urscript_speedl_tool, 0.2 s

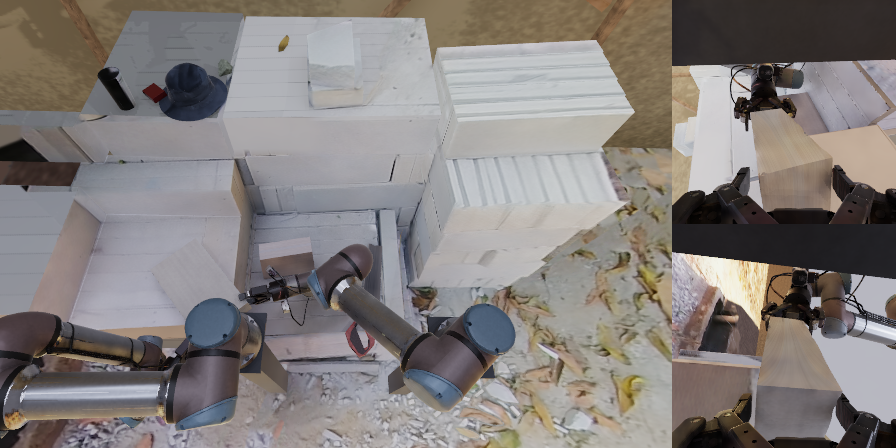R -324 1302 406, -95 -5 -31, 8 -99 -6, 87. L -442 1305 282, 51 20 84, -19 97 -11, 87. Camera 1537, 2 87 49, 100 -2 0

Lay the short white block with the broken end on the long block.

speedl(in_tool([0.000, 0.000, -0.030, 0.00, 0.00, 0.00]), a=5) # right
rq_move(0) # right
speedl(in_tool([0.000, 0.005, -0.059, 0.00, 0.00, 0.00]), a=5) # left
rq_move(0) # left
